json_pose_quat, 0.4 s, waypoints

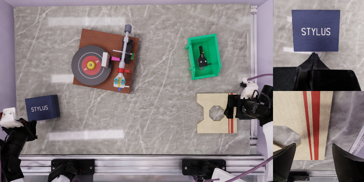R 263 -433 40, 10 0 -100, 0 -100 0, 73. L 233 428 123, 64 9 -77, 13 -99 0, 0. Camera 359 1 856, 0 1 -100, 0 -100 -1
{"right": {"position": [0.263, -0.433, 0.040], "rotation": [0.001, -0.999, 0.001, -0.049], "gripper": 0.073}, "left": {"position": [0.233, 0.428, 0.123], "rotation": [0.022, -0.938, -0.064, -0.341], "gripper": 0.000}}

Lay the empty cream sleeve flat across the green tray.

{"right": {"position": [0.260, -0.432, 0.021]}}
